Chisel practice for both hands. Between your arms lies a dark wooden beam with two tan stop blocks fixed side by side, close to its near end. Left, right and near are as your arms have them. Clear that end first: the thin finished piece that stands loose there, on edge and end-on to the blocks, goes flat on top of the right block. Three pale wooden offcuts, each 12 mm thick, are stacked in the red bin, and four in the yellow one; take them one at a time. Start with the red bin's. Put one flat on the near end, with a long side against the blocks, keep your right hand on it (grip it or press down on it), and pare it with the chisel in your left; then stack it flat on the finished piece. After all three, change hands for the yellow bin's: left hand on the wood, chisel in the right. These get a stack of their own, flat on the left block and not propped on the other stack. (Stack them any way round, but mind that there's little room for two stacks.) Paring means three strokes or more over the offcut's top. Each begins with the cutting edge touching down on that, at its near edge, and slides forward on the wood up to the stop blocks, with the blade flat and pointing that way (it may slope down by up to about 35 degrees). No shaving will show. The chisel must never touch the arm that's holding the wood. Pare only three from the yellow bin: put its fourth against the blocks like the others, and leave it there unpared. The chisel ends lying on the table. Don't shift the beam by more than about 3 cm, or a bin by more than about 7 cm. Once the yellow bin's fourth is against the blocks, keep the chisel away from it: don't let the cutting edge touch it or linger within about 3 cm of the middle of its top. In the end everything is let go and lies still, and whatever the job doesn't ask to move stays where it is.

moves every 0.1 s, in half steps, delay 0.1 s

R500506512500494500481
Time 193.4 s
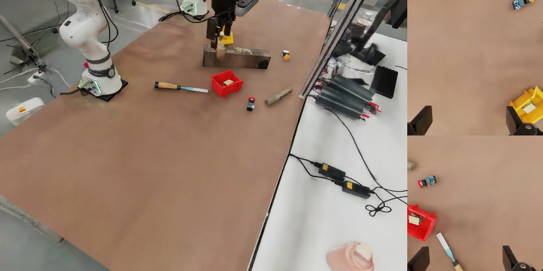C553 R523607434506600503449506414085e409550480 L629606653493599508453504412087e532551708

R501510523500488500481
R501520548500478500484
R500524562500472500494
R498522554498476499500
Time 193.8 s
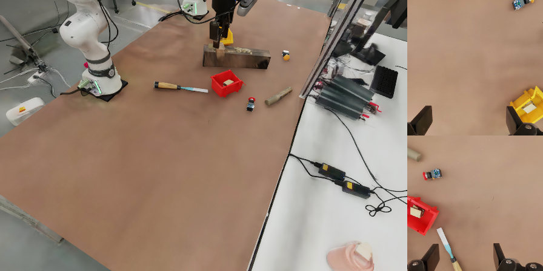C553 R523610442505600504461506408067e408549481 L629606653493599508453504412087e532551708

R500522550498476499500
R498524554500472500500
R501522553500476500500
R502522551498476499500
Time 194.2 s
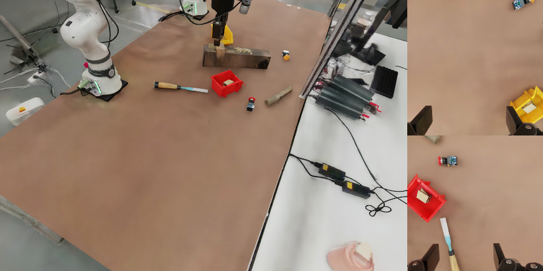C553 R524615454503600505479505402067e405548483 L629606653493599508453504412087e532551708

R500524555498472499500
R499522552500476500500
R502522551500476500500
R499522552498472499500
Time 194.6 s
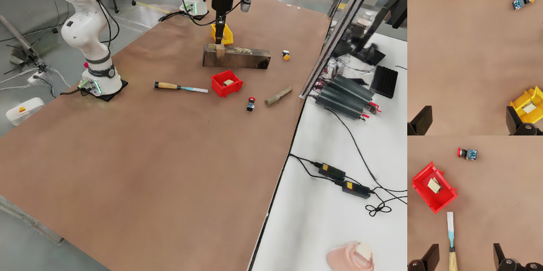C553 R524619464502600505498505400067e404548485 L629606653493599508453504412087e532551708

R500522555498476499500
R500524555498476499500
R500524550500472500500
R502522551500476500500
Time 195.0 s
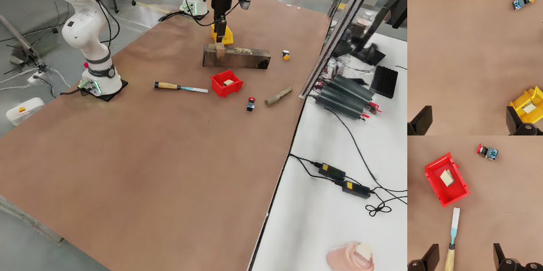C553 R524625476501600504518504402067e403548487 L629606653493599508453504412087e532551708

R503522554500476500500
R503524554498470499500
R503524549498476499500
R503524554498476499500
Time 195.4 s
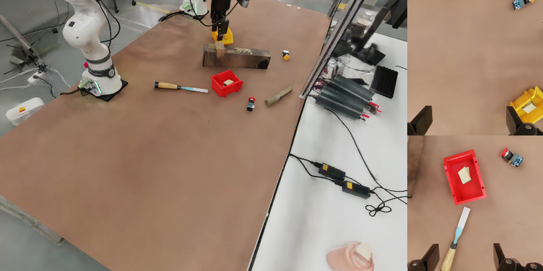C553 R524630488501600504536503407067e404548489 L629606653493599508453504412087e532551708

R501522553500472500500
R502522551500476500500
R503524552500476500500
R503524552498472499500
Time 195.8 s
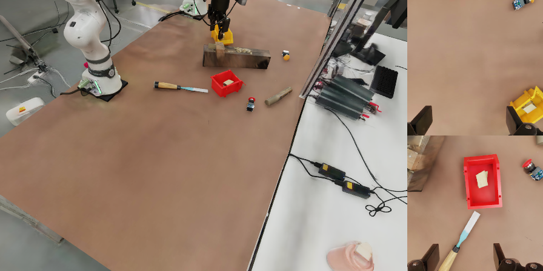C553 R524634498500600504553503415067e405548490 L629606653493599508453504412087e532551708

R503524552498476499500
R503524554498476499500
R503524552500472500500
R504522550500476500500
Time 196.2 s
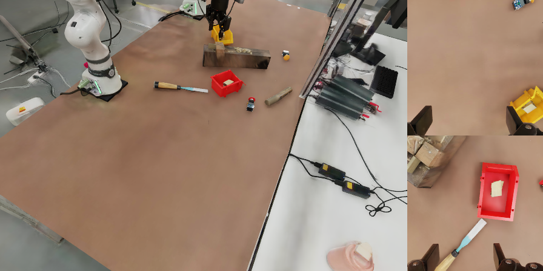C553 R524639510499600503569503428067e407549492 L629606653493599508453504412087e532551708

R503524552498476499500
R503522552498472499500
R503520554500476500500
R505524553500476500500
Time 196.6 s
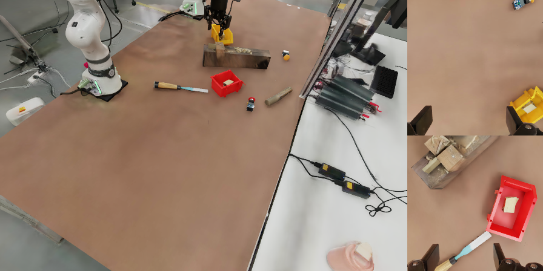C553 R525644523498600502582502443067e411550494 L629606653493599508453504412087e532551708

R506522551499470497500
R503522552498476499500
R502522556498476499500
R505524553500472500500
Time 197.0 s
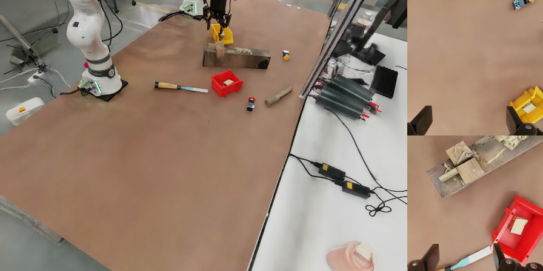C553 R525648532499600501591502458067e414551496 L629606653493599508453504412087e532551708

R504522550500476500500
R503524552498476499500
R505520553499472497500
R503520554501476498500
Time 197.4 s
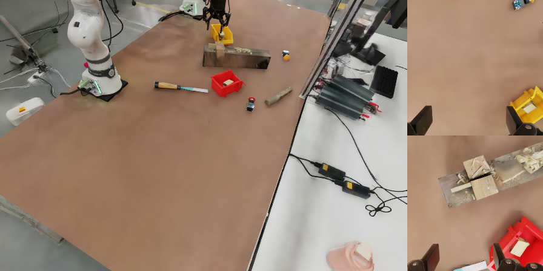C553 R525653544499600501597501477067e418553498 L629606653493599508453504412087e532551708

R504520543500480500500
R506514531498482499500
R504514534498484499500
R503510529500488500500
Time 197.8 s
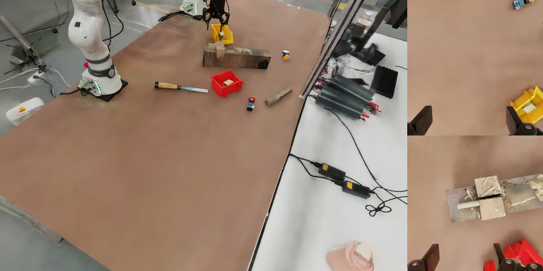C553 R525657552499600500600501491067e422555500 L629606653493599508453504412087e532551708

R503508520500490500500
R504506514500492500500
R500504512
R501502510501496498500
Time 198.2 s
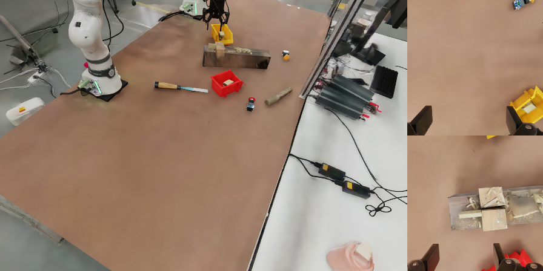C553 R526658556499600500600501496067e424557501 L629606653493599508453504412087e532551708

R501504510501494498500
R501506514500494500500
R501506514498494499500
R503504511
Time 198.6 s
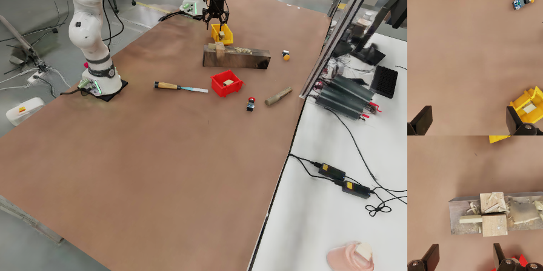C553 R526659558500600500600500500067e424557502 L629606653493599508453504412087e532551708

R500502504
hold
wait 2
R502512501
R503524504500498500500
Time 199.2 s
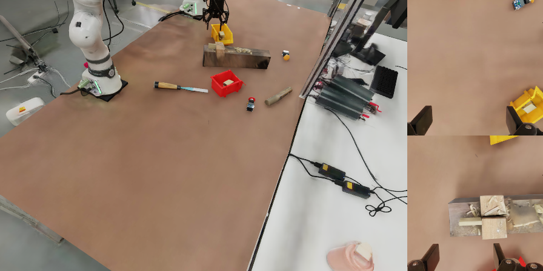C553 R526661558500600500600500501067e426558502 L629606653493599508453504412087e532551708

R502550508
R500564512
R500556509
R501542507
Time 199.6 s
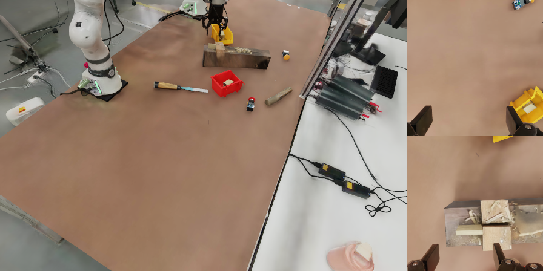C553 R526672560499600500600501502067e429560503 L629606653493599508453504412087e532551708

R503532504
R500534504500498500500
R501532503
R502520501
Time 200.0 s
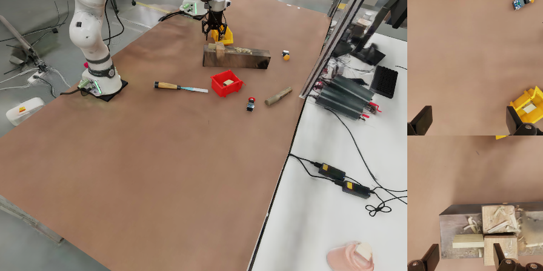C553 R526678561499600500600501503067e432562504 L629606653493599508453504412087e532551708

R502516501
R502510501
R502510501
R500510500
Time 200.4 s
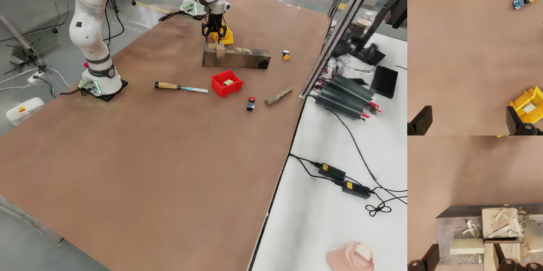C553 R526681561499600500600501503067e433564504 L629606653493599508453504412087e532551708

R500514500
R500516500
R501510498
R500504500
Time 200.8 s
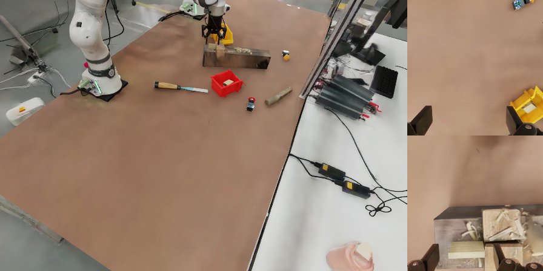C553 R526684561499600500600501503067e434564504 L629606653493599508453504412087e532551708

hold
hold
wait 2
R500498500500500500460
R500498500500500500460
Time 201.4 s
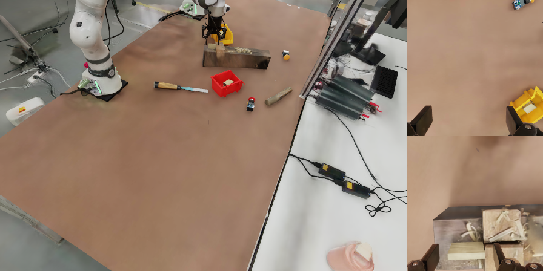C553 R526684561500600500600500503064e434564504 L629606653493599508453504412087e532551708

R500500500500500500460
R500500500500500500460
R500500500500500500460
R500500500500500500460
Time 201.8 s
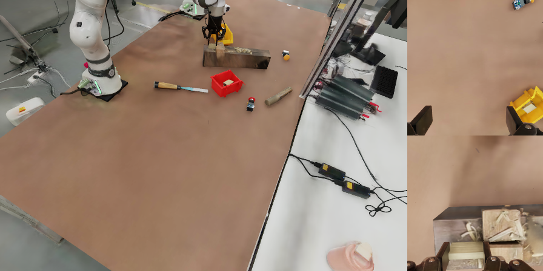C553 R526683561500600500600500503043e434564504 L629606653493599508453504412087e532551708

R500500500500500500460
R500500500500500500460
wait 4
R498494499502500501490
R496488500504500500490
R495476502521502503490
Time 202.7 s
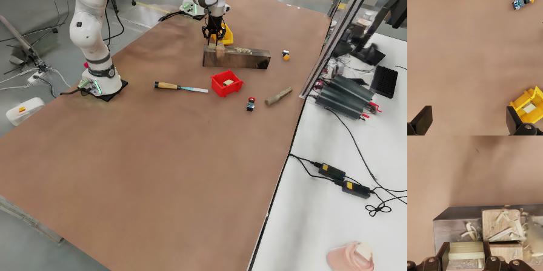C553 R526682562499600503600501502043e433563502 L629606653493599508453504412087e532551708

R496468503537502504490
R500470496543502505490
R501476498541502504490
R503486506541502504490
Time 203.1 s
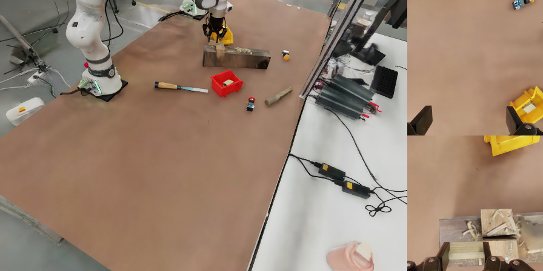C553 R526677561497596528600503500043e432561496 L629606653493599508453504412087e532551708

R509490500541502504490
R517498493542502502490
R520500497542500502490
R520504497542500502490
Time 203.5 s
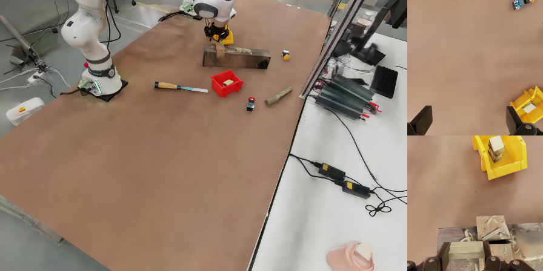C553 R529676560495584554600506500043e434563488 L629606653493599508453504412087e532551708

R522500498543500501490
R523498495541500500490
R521498495541500500490
R523498496541500500490
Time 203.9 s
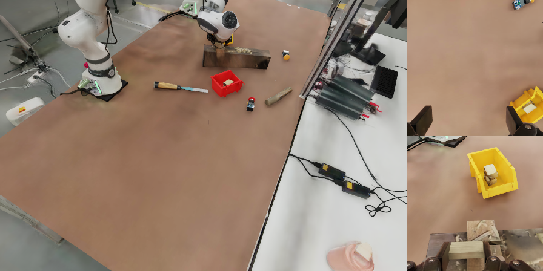C553 R534677558495562578600507501043e442571475 L629606653493599508453504412087e532551708

R523498495542502498490
R524498493542500498490
R521496495538500498490
R515496497526500498490
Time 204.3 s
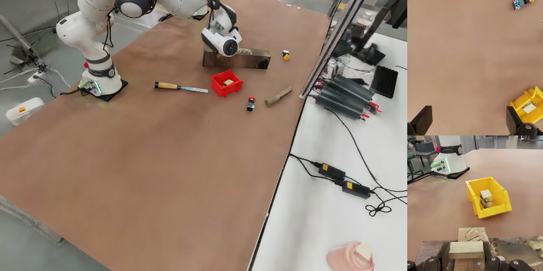C553 R538678556496539592600506502043e447580466 L629606653493599508453504412087e532551708

R509500500514500499490
R507502504508500498490
R508508502510500499490
R507510499510500499490
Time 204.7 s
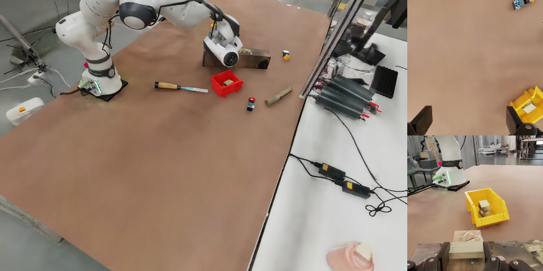C553 R539679556496534594600505502043e449585463 L629606653493599508453504412087e532551708

R506506497507500499490
R505502498
hold
hold
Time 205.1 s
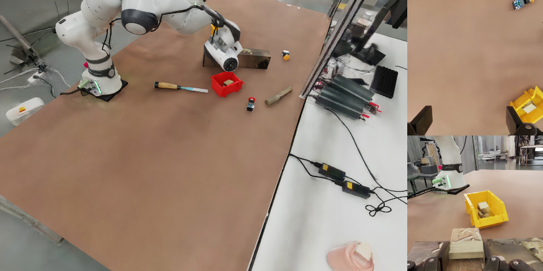C553 R539680556496531595600505503043e451588461 L629606653493599508453504412087e532551708

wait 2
R502500501501500498524
R500496500500500500524
R500492500500500500525
R500486500500500500518
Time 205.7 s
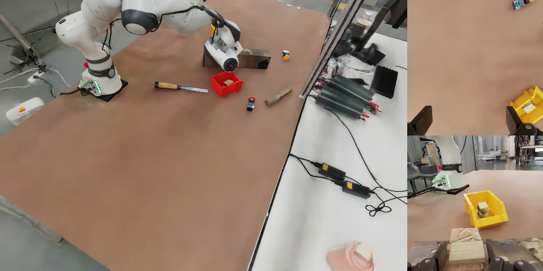C553 R539680556496531595600505503063e450586462 L629606653493599508453504412087e532551708

R500480488493508501509
R501478478486514501500
R494472465477522501500
R493470462475526504500
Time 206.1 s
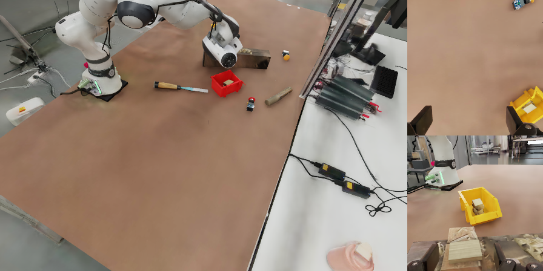C553 R540677552504540592600505493068e445579464 L629606653493599508453504412087e532551708

R485478460471530507500
R478486461473528508500
R468498462473528508500
R462504461475528509500
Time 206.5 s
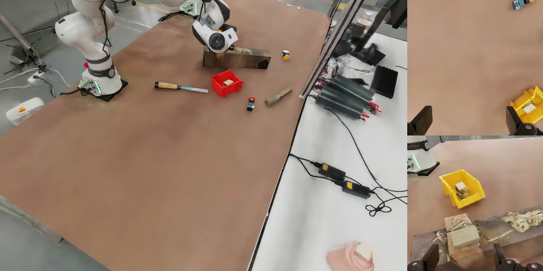C553 R537674543520558579595507471068e433564471 L629606653493599508453504412087e532551708

R453512461474528511500
R449514463475528512500
R448516465474528513500
R449516463474528513500
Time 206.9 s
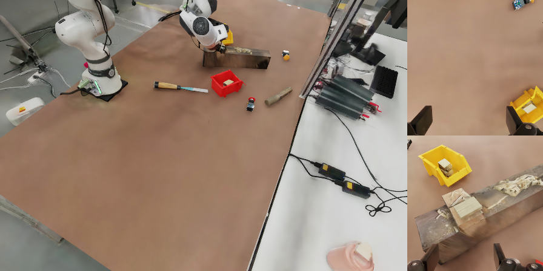C553 R528677535529573562587507451068e422555481 L629606653493599508453504412087e532551708

R449516463475528516500
R449518461477528517500
R448518458476526519500
R450518459476526519500
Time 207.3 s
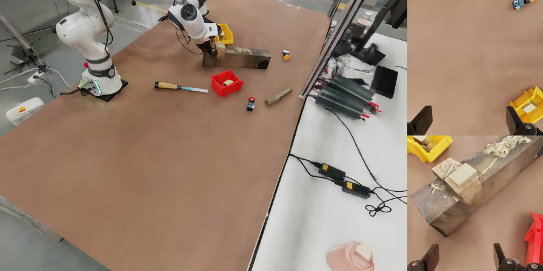C553 R517681527530587540572507431068e412550490 L629606653493599508453504412087e532551708

R448516458477528522500
R448518458480528521500
R449518456479528523500
R448518458480528523500
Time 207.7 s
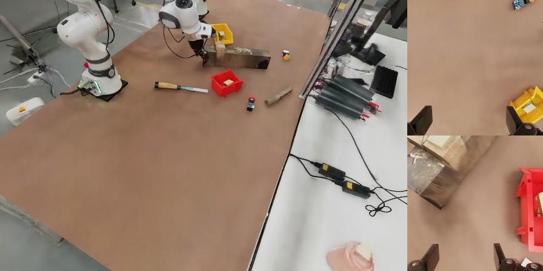C553 R507685519522595522556506417068e406548493 L629606653493599508453504412087e532551708

R448516458481528526500
R446514457484526525500
R449516456484526525500
R449516456484528525500
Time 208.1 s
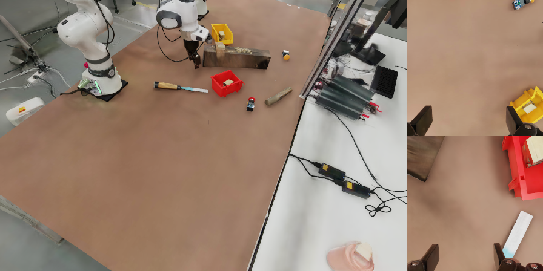C553 R498688512509599509540505408068e403548494 L629606653493599508453504412087e532551708

R448516458485528528500
R448514458486526529500
R450514459491526529500
R453516461492526527500
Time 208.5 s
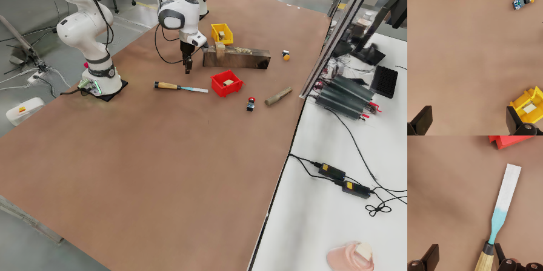C553 R487691504490599500520502402068e404548493 L629606653493599508453504412087e532551708

R471510473496516516500
R477508480497512514500
R472506480497514514500
R471508477498514517500
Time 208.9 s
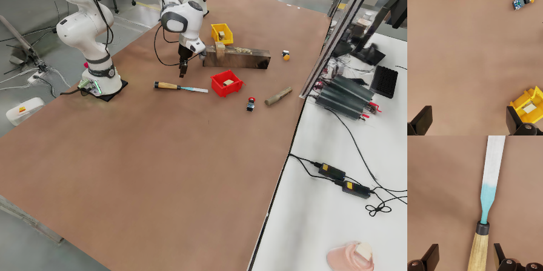C553 R481693500478598500508502400068e407549490 L629606653493599508453504412087e532551708

R481506481498510512500
R485504490498506508500
R488502489497506505500
R486502488498506508500
